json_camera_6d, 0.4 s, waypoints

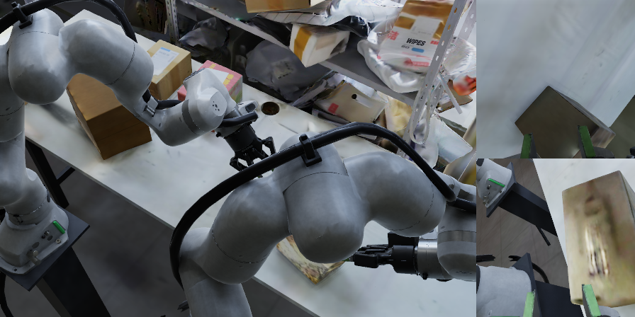R 261 230 1183, -84 6 53, 53 -5 85, 41. L 82 43 1374, 56 75 35, 82 -46 -33, 40. Camera 1260, 0 -61 -79
{"right": {"position": [0.261, 0.230, 1.183], "rotation": [-0.077, -0.997, -0.007, 0.530, -0.047, 0.847], "gripper": 0.041}, "left": {"position": [0.082, 0.043, 1.374], "rotation": [0.086, -0.473, 0.877, 0.823, -0.462, -0.330], "gripper": 0.040}}

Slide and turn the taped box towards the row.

{"right": {"position": [0.278, 0.282, 1.197], "rotation": [-0.045, -0.998, 0.036, 0.497, 0.009, 0.868], "gripper": 0.041}, "left": {"position": [0.111, 0.082, 1.355], "rotation": [-0.094, -0.345, 0.934, 0.813, -0.567, -0.128], "gripper": 0.040}}
